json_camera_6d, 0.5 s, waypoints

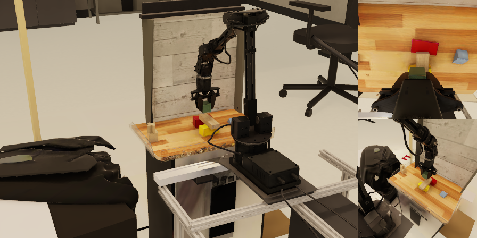R 82 -41 1475, 0 92 40, 91 -17 38, 27. Camera 639, 0 -92 -40
{"arm": {"position": [0.082, -0.041, 1.475], "rotation": [-0.419, -0.364, 0.832, 0.908, -0.168, 0.384], "gripper": 0.027}}

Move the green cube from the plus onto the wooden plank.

{"arm": {"position": [0.094, -0.035, 1.483], "rotation": [-0.414, -0.368, 0.833, 0.910, -0.160, 0.382], "gripper": 0.016}}
